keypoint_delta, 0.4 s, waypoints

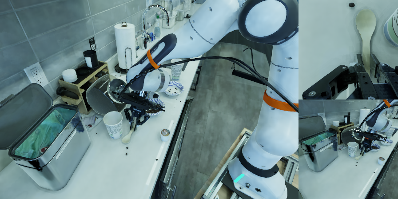R -78 632 532, -24 89 -40, -92 -7 39, 18. Camera 650, 0 64 77, 100 0 0

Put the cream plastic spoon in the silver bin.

R500504498475499511509501496
